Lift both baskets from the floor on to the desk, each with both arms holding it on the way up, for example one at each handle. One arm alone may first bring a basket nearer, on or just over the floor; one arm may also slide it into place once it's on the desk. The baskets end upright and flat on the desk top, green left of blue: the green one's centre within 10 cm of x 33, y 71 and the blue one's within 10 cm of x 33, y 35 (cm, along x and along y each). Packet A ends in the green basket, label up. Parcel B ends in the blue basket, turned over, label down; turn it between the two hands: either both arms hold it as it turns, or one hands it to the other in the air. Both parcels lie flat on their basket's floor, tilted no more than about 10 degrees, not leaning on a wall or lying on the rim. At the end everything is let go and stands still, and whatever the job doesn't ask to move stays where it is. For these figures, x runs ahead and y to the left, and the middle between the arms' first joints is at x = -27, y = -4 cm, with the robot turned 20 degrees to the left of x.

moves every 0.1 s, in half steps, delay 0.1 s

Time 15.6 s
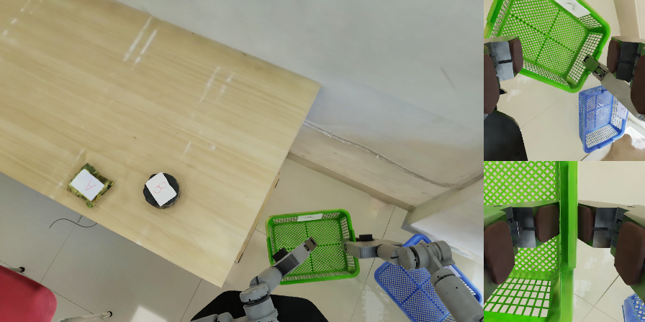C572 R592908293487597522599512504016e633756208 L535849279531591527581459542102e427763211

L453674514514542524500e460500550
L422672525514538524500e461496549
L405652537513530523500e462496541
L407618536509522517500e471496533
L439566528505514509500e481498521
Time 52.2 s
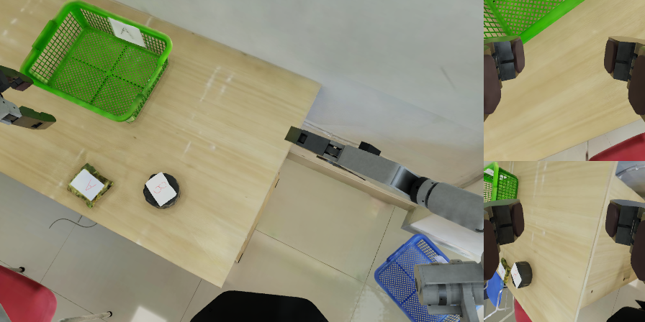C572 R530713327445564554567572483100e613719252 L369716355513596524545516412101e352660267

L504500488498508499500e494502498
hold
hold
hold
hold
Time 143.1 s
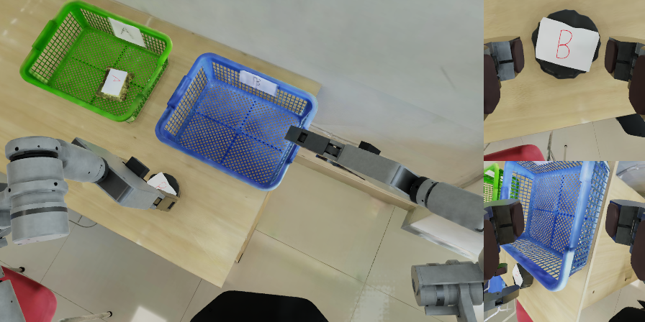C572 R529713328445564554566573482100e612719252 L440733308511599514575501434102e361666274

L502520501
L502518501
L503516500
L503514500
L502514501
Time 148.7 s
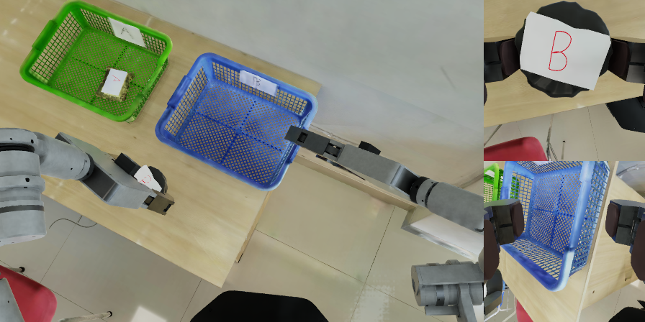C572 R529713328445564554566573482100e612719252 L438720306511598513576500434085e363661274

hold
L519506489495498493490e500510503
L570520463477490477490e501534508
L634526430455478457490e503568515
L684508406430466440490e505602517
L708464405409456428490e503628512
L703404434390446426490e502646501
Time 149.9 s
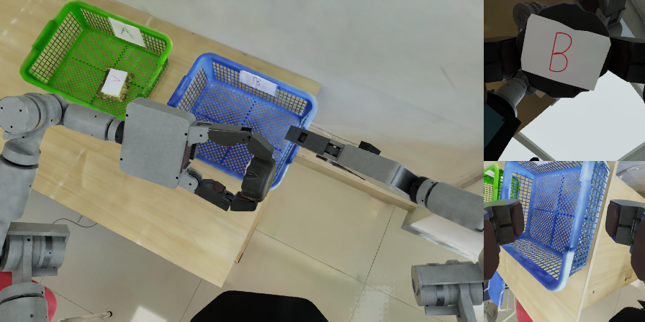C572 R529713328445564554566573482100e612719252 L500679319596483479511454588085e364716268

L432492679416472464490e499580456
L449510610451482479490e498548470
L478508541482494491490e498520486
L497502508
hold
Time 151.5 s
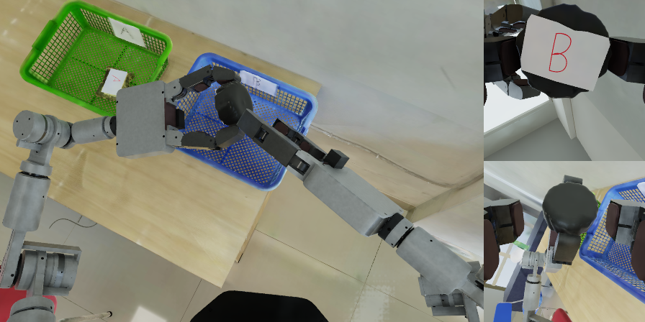C572 R503673323434524571549585517101e616717252 L492680339594466498496484599085e364728262

hold
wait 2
R492506507
R486512514
R482514519e462522496
R481514518e455524495
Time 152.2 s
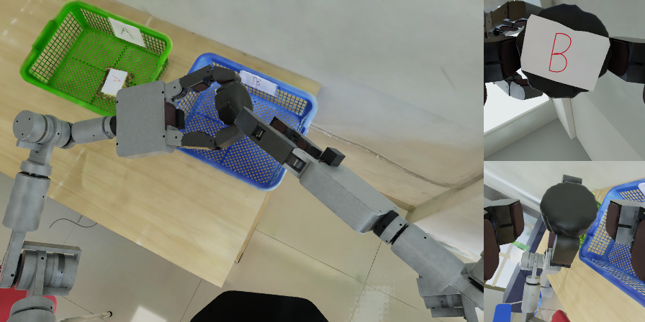C572 R501675327435524572550585517101e613720251 L492680339594466498496484599085e364728262

R479514514
R482514516
R484514518
R483512515
R484510513e480504499
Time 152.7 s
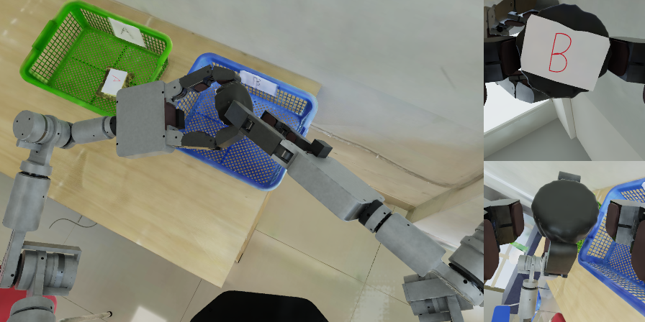C572 R497678331434524572550585517101e608723250 L492680339594466498496484599085e364728262

R487506513e482502501
R488506511
R488504511
R490504510
R491504508
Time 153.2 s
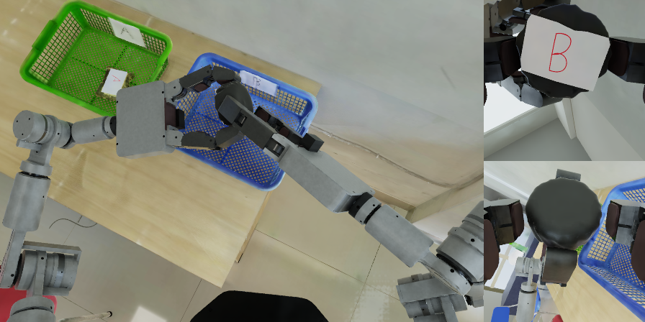C572 R494679334434524572549585517101e606724250 L492680339594466498496484599085e364728262

R491504508
R492504507
R494504508
R495502506
R493502505
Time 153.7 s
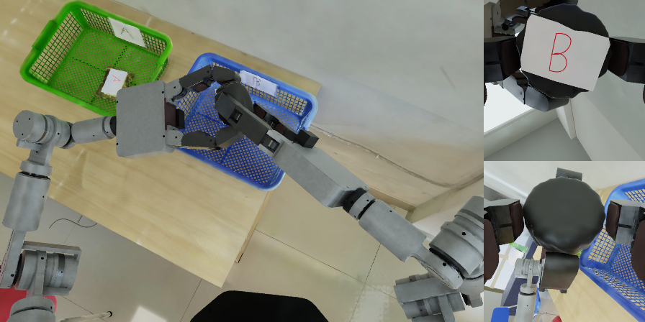C572 R492679336434524572549585517101e605724250 L492680339594466498496484599085e364728262

R493502505
R496502505
R498502503e505492504
R498502503e506492505
R498502503
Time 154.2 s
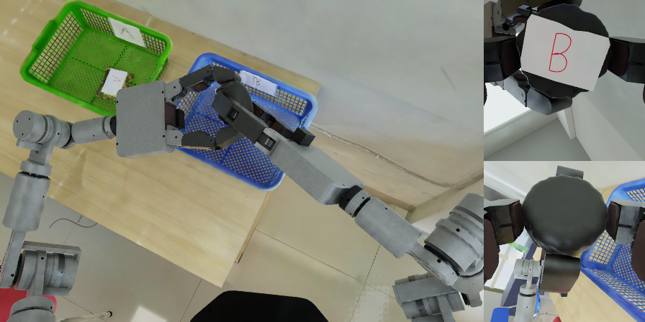C572 R491680337434524571549585517101e605724250 L491680339594466498496484599085e364728262

R498502503
R498502503
R498502503
R495502503
R496502505
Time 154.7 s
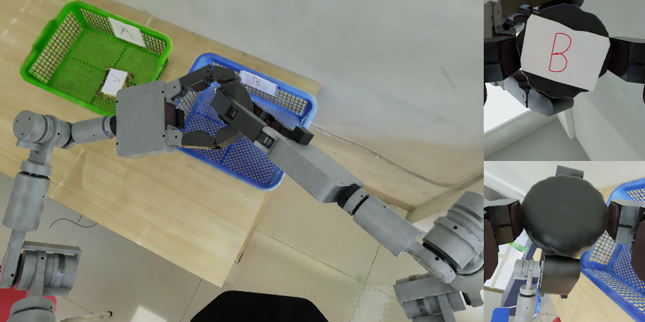C572 R491680338434524571549585517101e605724250 L491680339594466498496484599085e364728262

R498502503
hold
R496502502500502500486
R496502502500502500486
R497500500500500500480
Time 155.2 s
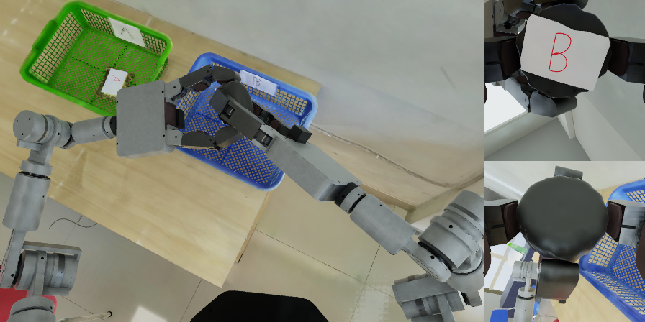C572 R489681338435524572550585517083e604724250 L492680338594466497497484599085e364728262

R500500500500500500480
R500500500500500500467
R500498500500500500468
R500500500498500499460
R500500500498500499460
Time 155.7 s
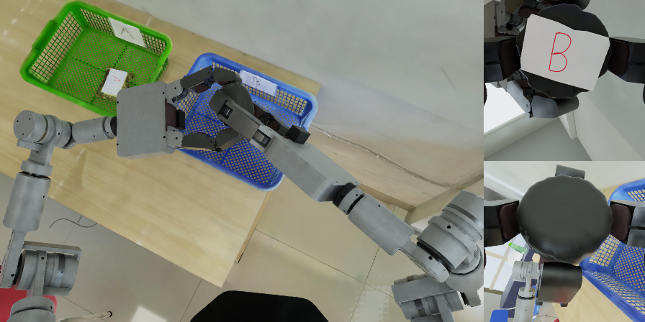C572 R489681338435524572550585516082e604723250 L492680338594466497497484599085e364728262

R499498502500500500460
hold
hold
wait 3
L498500499500500500514
L498500499500500500509
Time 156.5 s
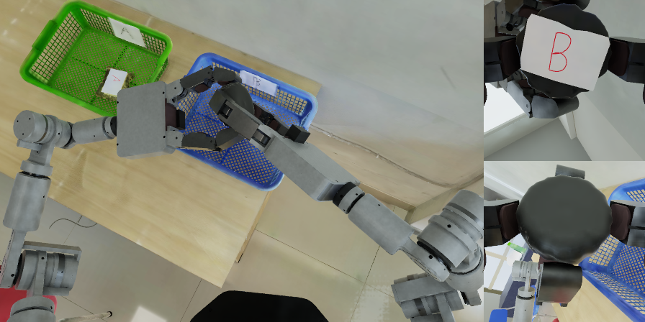C572 R489681338435524572550585516082e604723250 L492680338594466497497484599085e364728262

L497502500500500500526
L497502500500500500518
L498500499500500500505
L498502499
L497502500e505510497
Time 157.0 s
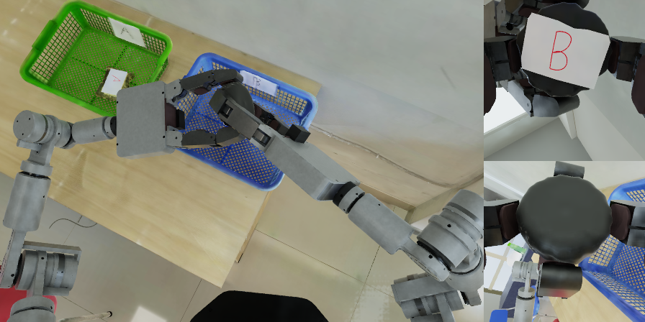C572 R489681339435524572550585516082e604723250 L492680338594466497497483599102e364728262

Le505510497
hold
hold
hold
L473510502e485496496
L408530506e460488489
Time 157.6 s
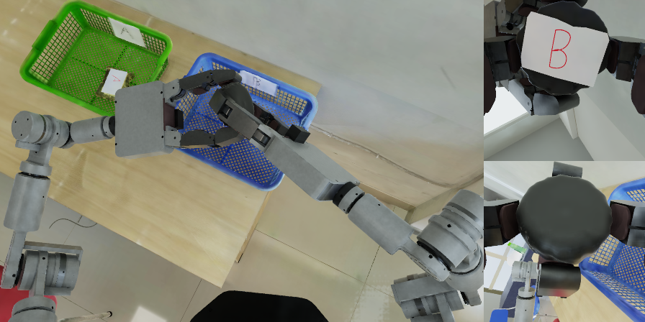C572 R489681338435525572550585516082e604723250 L489680338594465497497483598101e363728261

L357540507e446480485
L375528506e456484485
L442510505e481492495
L488500503
hold
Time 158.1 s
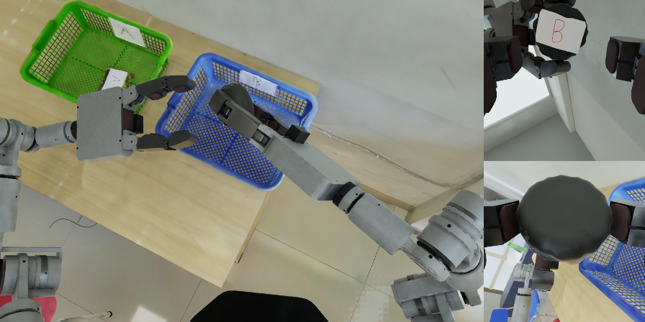C572 R489681338435525572550585516082e604723250 L467686339594465498496484599102e356726259

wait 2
R500502500501500498490e501502498
R502510507502498494490e500500500
R502520514504496488490e496500502
R502530520506496482490e492496501
R504538524507496475490e489494504
R504544527508492471490e486492504
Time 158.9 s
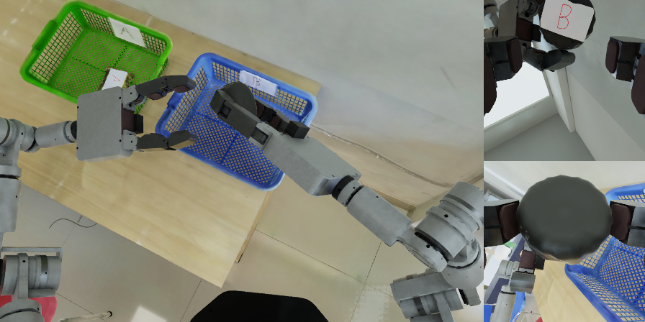C572 R490688343437530571561576522082e603723251 L467686339594465498496483599102e356726259

R504548527510490467490e486494504
R504558527510488467490e486496502
R503562522510486465490e485494503
R504566521510484462490e483490505
R502566517510480462490e481490505
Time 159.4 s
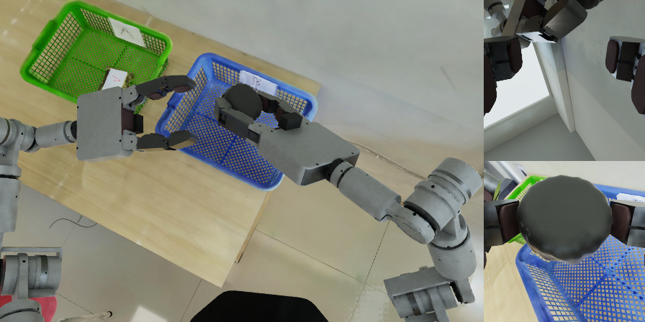C572 R492703349441544568579549537082e599721252 L467686339594465498496483599102e356726259

R502568514509480463490e482492504
R501570508509478463490e482492504
R501568506507476465490e483492502
R500562503506476469490e485492503
R500558497507478472490e486494502
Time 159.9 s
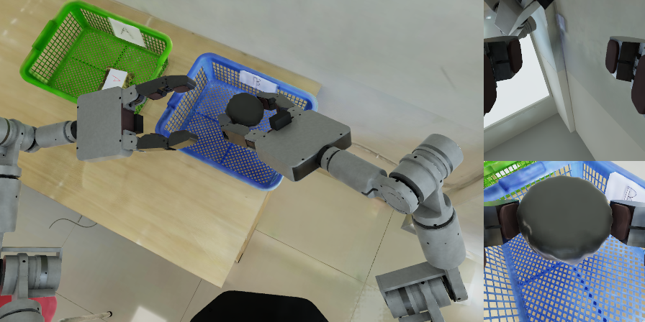C572 R493723352445559559579515559082e594718252 L467686339594465498496483599102e356726259

R501552496506480474490e486494502
R499546494505480478490e488492503
R499536494502484484490e492496501
R501526496502488488490e494496501
R498514496502494494490e497498500
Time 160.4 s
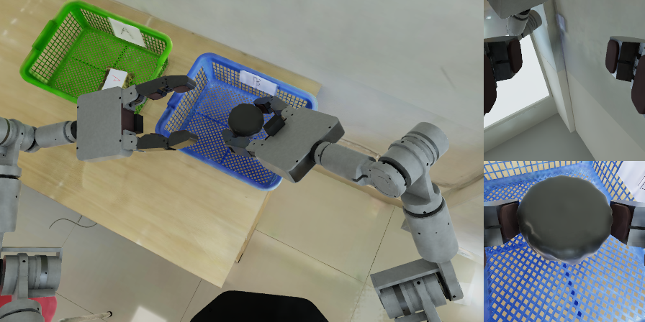C572 R493732351447566553571501570082e592717253 L467686339594465498496483599102e356726259

R498506499e497500500
hold
hold
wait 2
R500506500498498499490
R497510500497498498490
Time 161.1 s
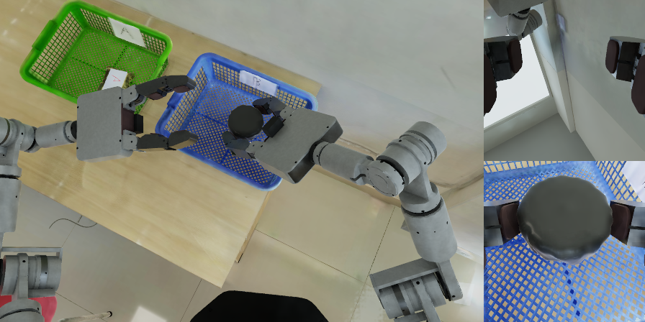C572 R493734351447567552570500571082e592716253 L467686339594465498496483599102e356726259

R497512500
R497510500498500496490e517482508
R497510500e518478509
R502508504
R499508502498500499490
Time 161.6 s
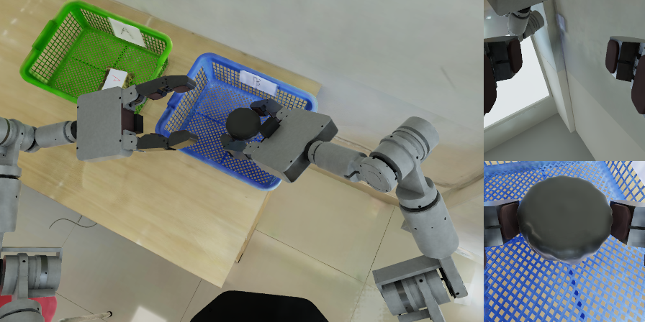C572 R492736351448569551570500571082e593714254 L467686339594465498496483599102e356726259

R497506500
R498508499
R498504499498500499490
R497506500e484498500
R497504500
